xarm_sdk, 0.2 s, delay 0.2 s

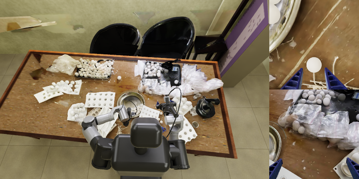R 442 -212 232, 82 13 -56, 17 -99 2, 103. L 296 144 37, 0 -1 -100, -88 -48 0, 36. Camera -90 9 1426, 48 3 -88, 1 -100 -2
right.set_servo_cartesian([441.6, -212.3, 232.1, 178.3, -55.8, 11.0])
right.set_gripper_position(850)
left.set_servo_cartesian([296.4, 144.5, 36.8, -179.9, -0.4, -61.5])
left.set_gripper_position(293)

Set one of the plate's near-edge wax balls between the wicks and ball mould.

left.set_servo_cartesian([295.7, 145.5, 27.9, -180.0, -0.3, -61.5])
left.set_gripper_position(296)
